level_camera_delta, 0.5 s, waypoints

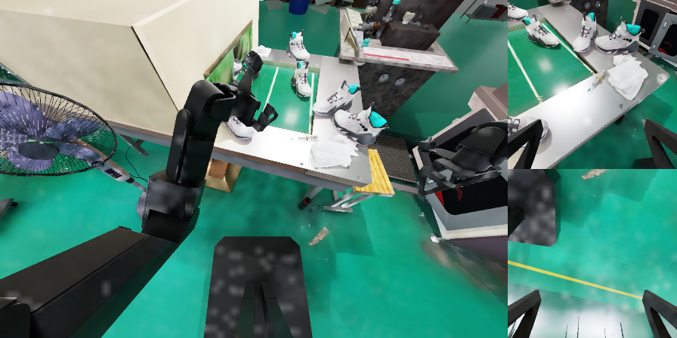R 535 383 155, 7 94 -33, 98 0 20, 99. L 25 268 360, 68 49 55, 63 0 -78, 99. Base. Camera 616, 0 87 49, 100 0 0

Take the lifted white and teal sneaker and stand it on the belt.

R500500500500500500500 L500500500500500500500 B522489510
